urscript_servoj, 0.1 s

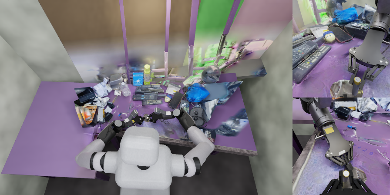R joints 36 35 -60 -67 28 -7 55, 417 -6 42, 1 89 -46, 100 -1 1, 13. L joints -10 36 44 -88 -24 8 -22, 431 31 11, 48 -74 -47, -84 -55 0, 0. Camera -127 -18 1342, 50 3 -87, 5 -100 0
servoj([0.6262, 0.6073, -1.0458, -1.1774, 0.4946, -0.1263, 0.9644]) # right
rq_move(207) # right
servoj([-0.1712, 0.6318, 0.7655, -1.5405, -0.4161, 0.1386, -0.3849]) # left
rq_move(255) # left

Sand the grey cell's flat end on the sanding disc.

servoj([0.6026, 0.6312, -1.0508, -1.2085, 0.4935, -0.1234, 0.9554]) # right
rq_move(255) # right
servoj([-0.1689, 0.6328, 0.7671, -1.5415, -0.4168, 0.1468, -0.3834]) # left
